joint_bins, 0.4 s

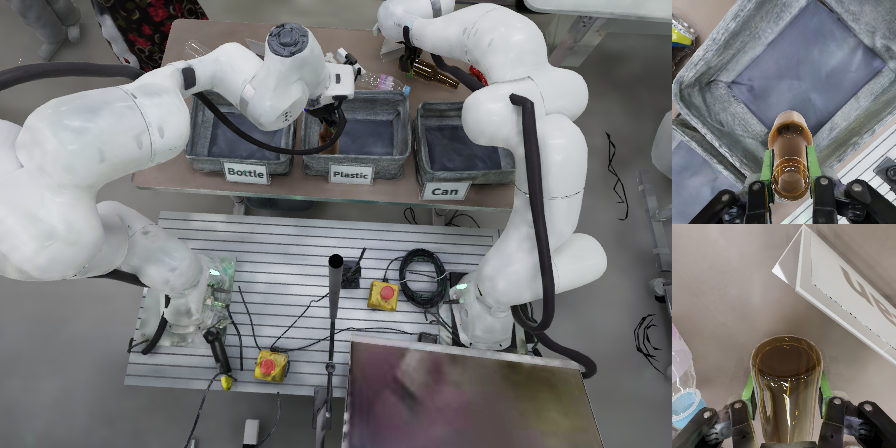R joints 19 42 2 -76 -10 109 -38, 665 -197 20, -8 -19 -98, 91 -42 0, 54. L joints -29 -17 -16 -140 -6 138 0, 354 45 167, 20 -17 -97, -64 -77 0, 30. Camera -202 4 1004, 33 1 -94, 6 -100 1

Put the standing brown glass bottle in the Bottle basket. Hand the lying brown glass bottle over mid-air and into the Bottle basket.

128 121 128 137 129 111 125 41 128 118 131 145 126 102 131 0
